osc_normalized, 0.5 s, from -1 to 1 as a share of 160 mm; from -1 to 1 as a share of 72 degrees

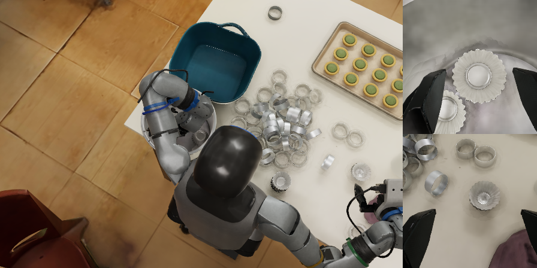R 220 -343 119, 67 41 -62, 47 -88 -7, 82. L 116 261 53, -13 60 -79, 98 21 -1, 63. Camera -187 -41 1183, 29 15 -94, 47 -88 0

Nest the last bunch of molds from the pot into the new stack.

[0.000, 0.000, 0.000, 0.000, 0.000, 0.000, -1.00, -0.002, 0.002, -0.067, 0.000, -0.001, 0.000, -0.56]
